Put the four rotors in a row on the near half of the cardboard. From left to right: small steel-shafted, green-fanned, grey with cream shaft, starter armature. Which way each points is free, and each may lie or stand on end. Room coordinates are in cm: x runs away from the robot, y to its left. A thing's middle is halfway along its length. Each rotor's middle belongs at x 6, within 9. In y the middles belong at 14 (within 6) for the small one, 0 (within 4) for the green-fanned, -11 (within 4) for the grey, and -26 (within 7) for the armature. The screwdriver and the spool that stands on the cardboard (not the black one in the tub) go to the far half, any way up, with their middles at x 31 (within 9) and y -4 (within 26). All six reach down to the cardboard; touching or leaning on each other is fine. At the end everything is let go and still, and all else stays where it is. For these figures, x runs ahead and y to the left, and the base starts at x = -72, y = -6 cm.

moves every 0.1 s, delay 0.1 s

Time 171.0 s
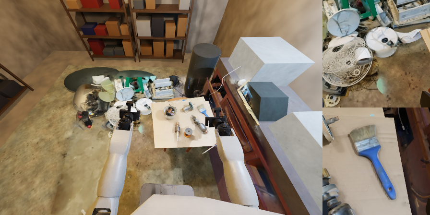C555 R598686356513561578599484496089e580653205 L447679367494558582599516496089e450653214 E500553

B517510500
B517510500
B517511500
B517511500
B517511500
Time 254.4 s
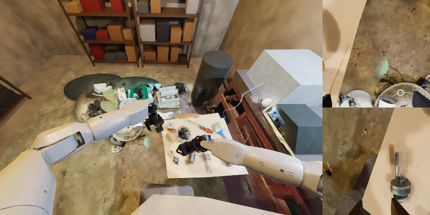C555 R526691298447585504579547540026e643610244 L489688335511597478411500455074e404609278 E500553

done
